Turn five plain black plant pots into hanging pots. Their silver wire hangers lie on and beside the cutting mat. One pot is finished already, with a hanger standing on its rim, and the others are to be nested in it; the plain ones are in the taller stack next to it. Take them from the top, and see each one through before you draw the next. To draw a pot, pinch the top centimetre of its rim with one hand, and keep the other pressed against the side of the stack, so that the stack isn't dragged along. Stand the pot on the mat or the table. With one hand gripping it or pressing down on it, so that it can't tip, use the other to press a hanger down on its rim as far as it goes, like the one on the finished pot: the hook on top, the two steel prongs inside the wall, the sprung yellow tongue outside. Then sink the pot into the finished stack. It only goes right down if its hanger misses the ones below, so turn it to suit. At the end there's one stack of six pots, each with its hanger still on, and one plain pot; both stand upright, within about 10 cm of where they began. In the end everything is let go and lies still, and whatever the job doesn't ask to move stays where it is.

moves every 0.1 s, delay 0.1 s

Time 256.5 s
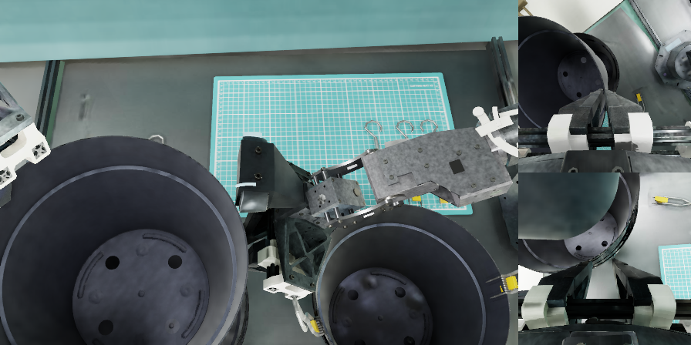C563 R492643295433574489502516599027 L443594294499594466416518551001

L500493500
L500495500
L500496500
L499497500
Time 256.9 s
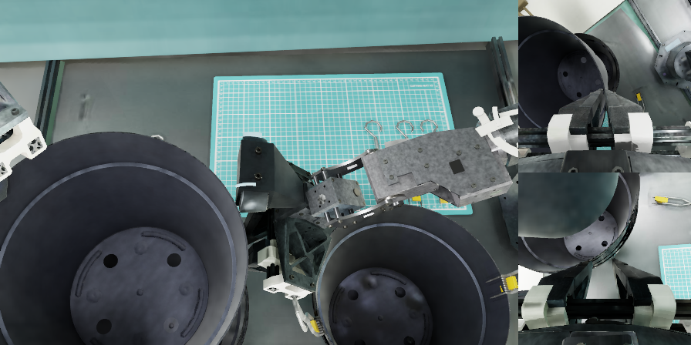C563 R492643295434574489502516599027 L443593294499594466416518551001

L499497500
L499497500
L499497500
L499497500
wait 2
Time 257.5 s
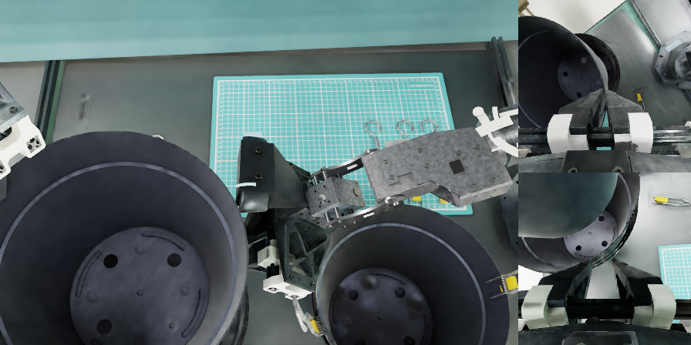C563 R492643295433574489502516599027 L443592293500594466415518550001

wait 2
R504501503 L500499502
R509502507499501500500 L501498504500499499500
R518505518496504499511 L507494516500494499500
R526506528494507498511 L511491526500491499500
R520497529495507500506 L511493524500493500500
R519497530494508500500 L515496526500492500500
